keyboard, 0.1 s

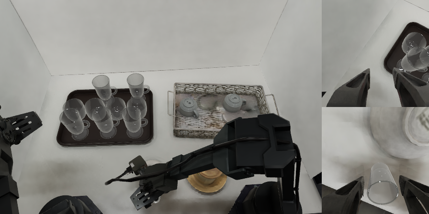R -18 793 183, 3 100 0, 81 -2 59, 50. L -412 540 311, -40 71 58, 82 0 57, 30. Camera 832, 0 81 58, 100 0 0

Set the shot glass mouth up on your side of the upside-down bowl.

R> a2 r2 s1
